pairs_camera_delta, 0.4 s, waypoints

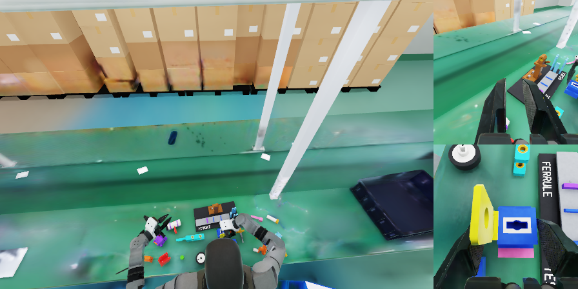R 30 495 985, -66 61 43, -24 -72 66, 53. L -242 362 879, 58 -43 69, 80 44 -40, 17. Camera 1129, -1 -66 -75

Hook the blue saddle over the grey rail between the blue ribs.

R: position x=-25 y=-53 z=-15 rotation rx=-1.9 ry=+18.3 rz=+21.4 grip=-41 | L: position x=+0 y=+0 z=+0 rotation rx=+0.1 ry=+0.1 rz=-0.1
